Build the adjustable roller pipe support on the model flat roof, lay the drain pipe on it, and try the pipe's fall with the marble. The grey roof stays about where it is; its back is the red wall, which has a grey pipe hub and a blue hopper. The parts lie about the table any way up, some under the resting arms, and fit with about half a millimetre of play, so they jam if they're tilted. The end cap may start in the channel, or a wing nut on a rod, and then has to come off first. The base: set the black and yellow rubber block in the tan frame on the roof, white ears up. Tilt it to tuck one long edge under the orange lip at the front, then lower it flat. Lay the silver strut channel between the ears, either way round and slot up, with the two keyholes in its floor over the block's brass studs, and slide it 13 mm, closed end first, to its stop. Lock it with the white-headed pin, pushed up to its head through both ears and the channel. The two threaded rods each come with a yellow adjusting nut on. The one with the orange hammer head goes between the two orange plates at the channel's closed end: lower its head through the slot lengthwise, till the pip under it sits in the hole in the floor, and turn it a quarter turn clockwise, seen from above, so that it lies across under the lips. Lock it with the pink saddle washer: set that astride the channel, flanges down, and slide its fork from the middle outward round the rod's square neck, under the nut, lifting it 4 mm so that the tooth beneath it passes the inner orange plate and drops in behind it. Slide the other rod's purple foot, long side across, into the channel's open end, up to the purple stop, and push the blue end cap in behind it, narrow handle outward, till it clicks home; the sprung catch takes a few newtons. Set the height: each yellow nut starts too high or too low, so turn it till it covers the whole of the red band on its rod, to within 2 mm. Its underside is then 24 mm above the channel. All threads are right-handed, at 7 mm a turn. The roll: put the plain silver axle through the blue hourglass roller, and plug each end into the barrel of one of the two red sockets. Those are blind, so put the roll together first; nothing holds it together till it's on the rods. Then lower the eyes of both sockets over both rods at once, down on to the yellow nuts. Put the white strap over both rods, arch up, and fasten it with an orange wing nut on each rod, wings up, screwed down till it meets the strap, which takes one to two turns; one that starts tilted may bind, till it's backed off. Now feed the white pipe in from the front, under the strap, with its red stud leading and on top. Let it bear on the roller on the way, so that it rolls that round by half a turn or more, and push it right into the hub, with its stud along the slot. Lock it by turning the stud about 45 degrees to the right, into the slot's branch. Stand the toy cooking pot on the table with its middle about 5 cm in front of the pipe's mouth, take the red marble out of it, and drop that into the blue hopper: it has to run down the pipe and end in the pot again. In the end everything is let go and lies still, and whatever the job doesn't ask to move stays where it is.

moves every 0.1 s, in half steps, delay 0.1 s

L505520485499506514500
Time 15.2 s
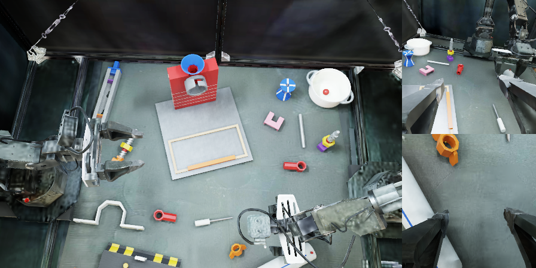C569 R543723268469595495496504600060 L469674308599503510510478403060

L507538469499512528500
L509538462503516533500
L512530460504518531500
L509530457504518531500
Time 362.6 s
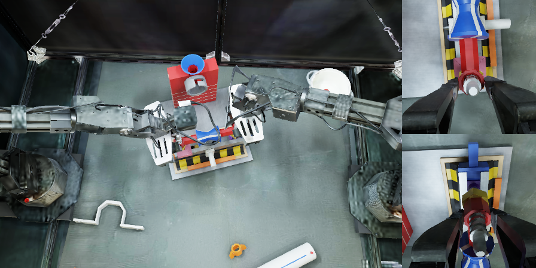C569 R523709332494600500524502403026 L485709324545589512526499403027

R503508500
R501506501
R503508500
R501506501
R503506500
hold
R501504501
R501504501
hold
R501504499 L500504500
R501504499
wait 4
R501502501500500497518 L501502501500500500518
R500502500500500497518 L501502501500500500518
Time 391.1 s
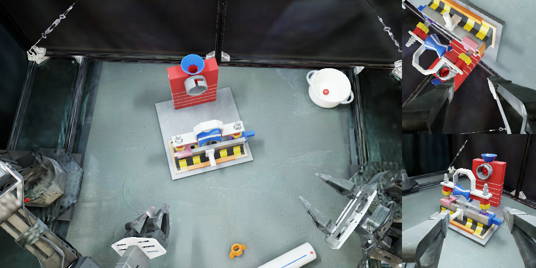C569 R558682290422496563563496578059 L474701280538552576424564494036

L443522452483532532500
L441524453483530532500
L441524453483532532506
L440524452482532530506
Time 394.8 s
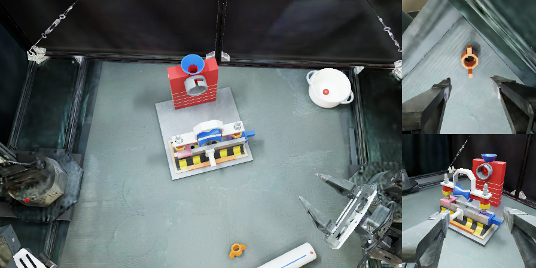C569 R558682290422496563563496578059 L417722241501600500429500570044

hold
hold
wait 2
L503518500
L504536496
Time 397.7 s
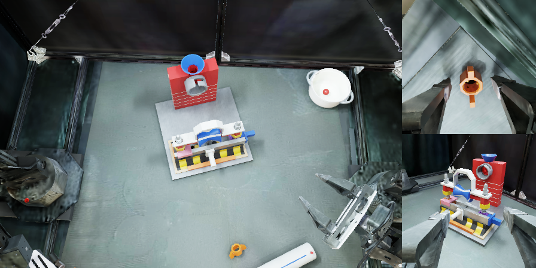C569 R558682290422496563563496578059 L416736241500600502429499571030

L500500500497500500470
L501498499497500500476
L500498500500500500476
L500498497500500500476
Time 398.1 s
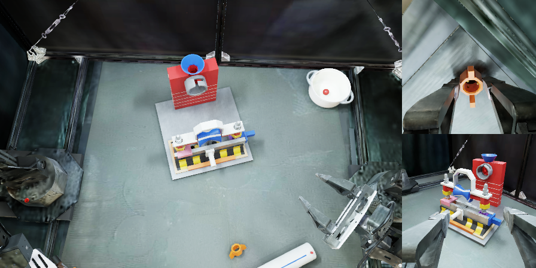C569 R558682290422496563563496578059 L417736241501600501429500571024

hold
hold
L502498496
hold
L502498496
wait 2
L502498496
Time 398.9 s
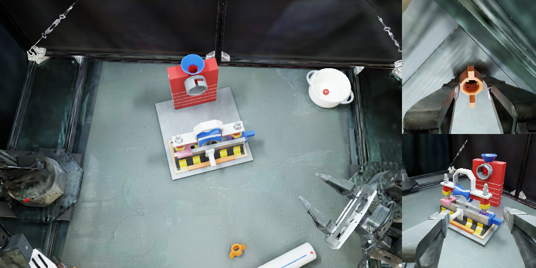C569 R558682290422496563563496578059 L417736241501600501429499571024

hold
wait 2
L507474496497494500490
L513448491493488498490
L520446498494474500490
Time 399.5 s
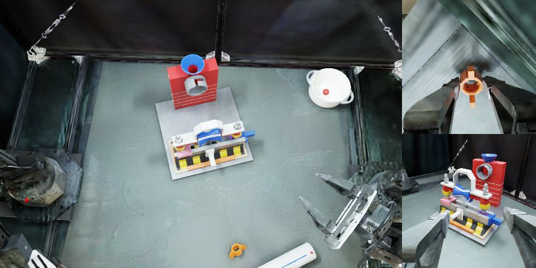C569 R558682290422496563563496578059 L417733240501600500428500570024

L524460505497464500490
L523480517501460501490
L521492524503458500490
L521494524501456501490
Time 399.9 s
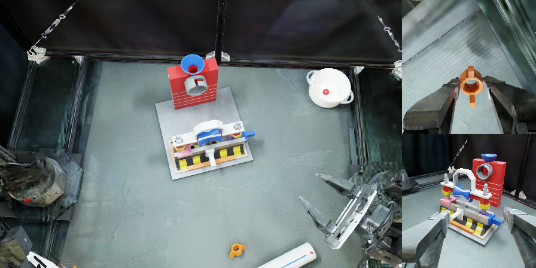C569 R558682290422496563563496578059 L421727242501600500415501553024

L523492522501456501490
L524490524501454501490
L523488522500454500490
L523486520500456500490
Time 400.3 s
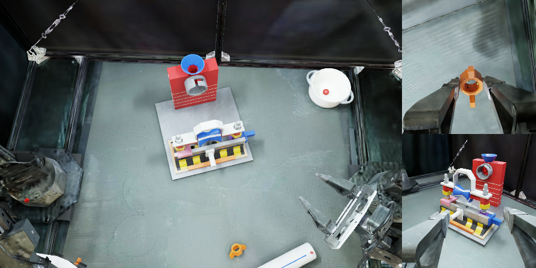C569 R558682290422496563563496578059 L425726247500600501403500525024

L523484517500456500490
L525484518500454500490
L525484518500454500490
L525486518500456500490
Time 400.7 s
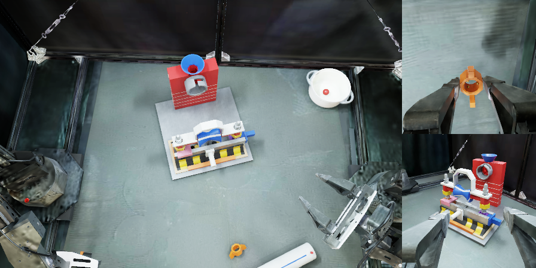C569 R558682290422496563563496578059 L429723251500600501400500497024

L526484517499456499490
L526484517499454499490
L525484518500454500490
L525484518500454500490
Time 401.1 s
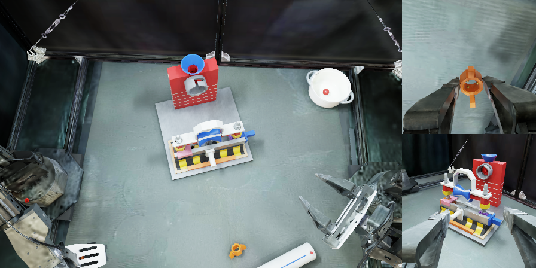C569 R558682290422496563563496578059 L432721254500600501404500473024

L523484520500456500490
L525484518499456499490
L523484520499454499490
L525484518499454499490
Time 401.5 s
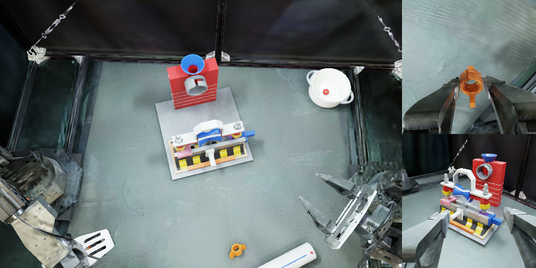C569 R558682290422496563563496578059 L435719258499600501417500444024

L523484520500454500490
L523484517500454500490
L525484518500456500490
L525484518499456499490
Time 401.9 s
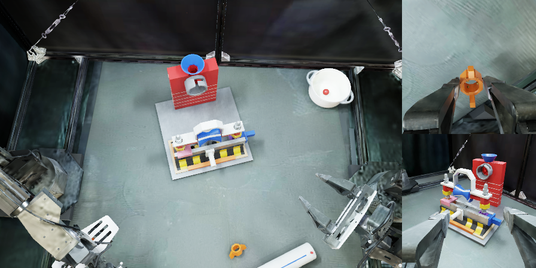C569 R558682290422496563563496578059 L439716261499600501436500423024

L525484518499454499490
L523484520499454499490
L524484521500456500490
L524484521501456499490
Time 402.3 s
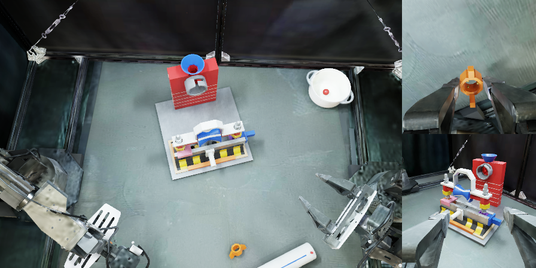C569 R558682290422496563563496578059 L442714265499600501459500409024

L524484521501454499490
L524486521500456497490
L524486524499456499490
L524486524500454500490
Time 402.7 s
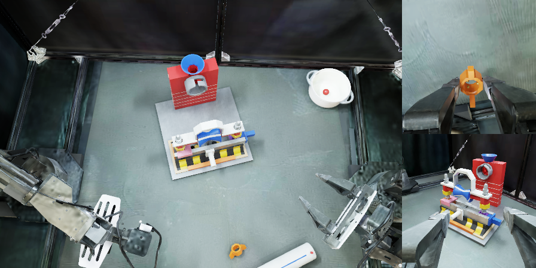C569 R558682290422496563563496578059 L445712268499600500486500401024

L523486522501454499490
L524488521501456499490
L524488521500456500490
L523488522501458501490
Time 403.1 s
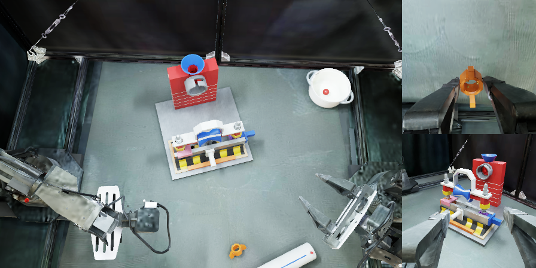C569 R558682290422496563563496578059 L449709271499600500514500401024

L519492521501464501490
L515494516501470501490
L509498510501482501490
L509498510501484501490
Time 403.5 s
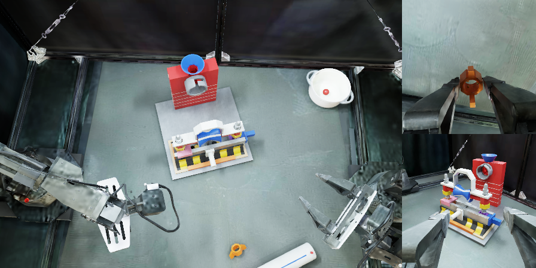C569 R558682290422496563563496578059 L451708274499600500532500405024

L512498511501480499490
L515496513501476499490
L514496512500478500490
L508498509501486501490
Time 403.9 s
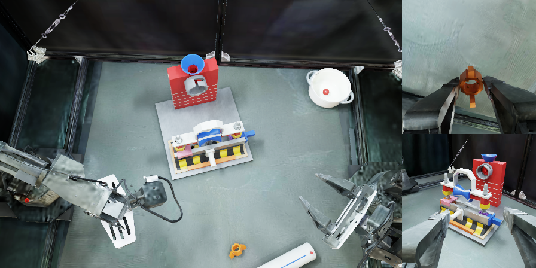C569 R558682290422496563563496578059 L452707275500600500544500410024

L507500507501494501490
L504502504
L503502503
L503502503
